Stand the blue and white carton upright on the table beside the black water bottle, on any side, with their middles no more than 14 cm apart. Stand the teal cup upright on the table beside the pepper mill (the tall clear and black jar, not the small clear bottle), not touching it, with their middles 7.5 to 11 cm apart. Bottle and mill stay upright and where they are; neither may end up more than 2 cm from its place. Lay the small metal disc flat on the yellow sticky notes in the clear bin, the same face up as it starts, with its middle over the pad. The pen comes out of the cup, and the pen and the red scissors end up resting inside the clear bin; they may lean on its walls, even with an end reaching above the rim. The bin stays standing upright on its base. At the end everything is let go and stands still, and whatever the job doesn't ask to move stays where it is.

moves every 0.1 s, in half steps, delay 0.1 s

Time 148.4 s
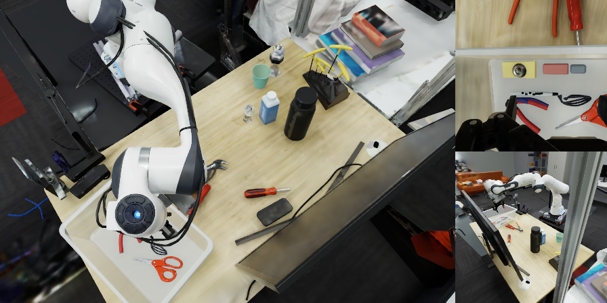C562 R453716314488596525571526435088e445637414

hold
hold
hold
hold
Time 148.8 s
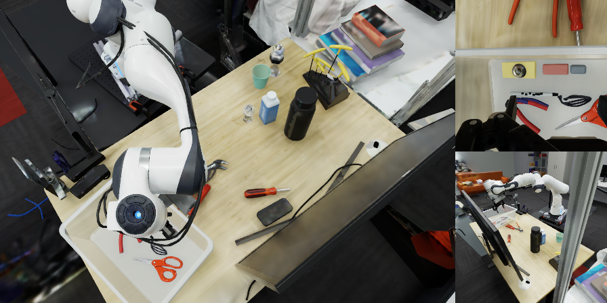C562 R453716314488596525571526435088e445637414

hold
hold
hold
hold
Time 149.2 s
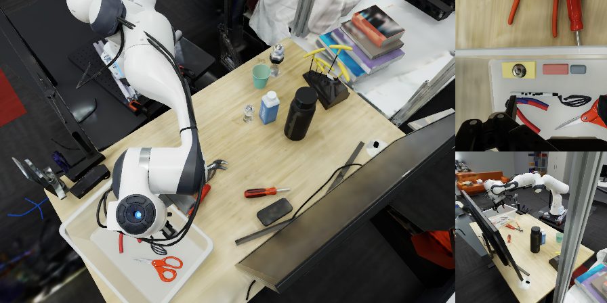C562 R453716314488596525571526435088e445637414

hold
hold
hold
hold
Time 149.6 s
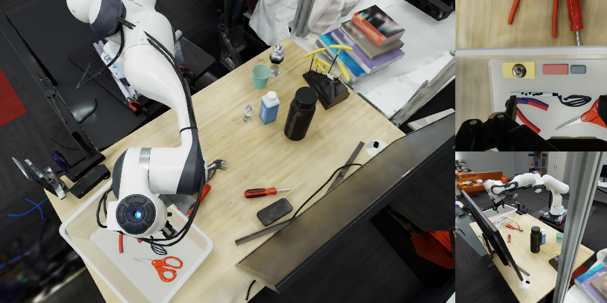C562 R453716314488596525571526435088e445637414

done
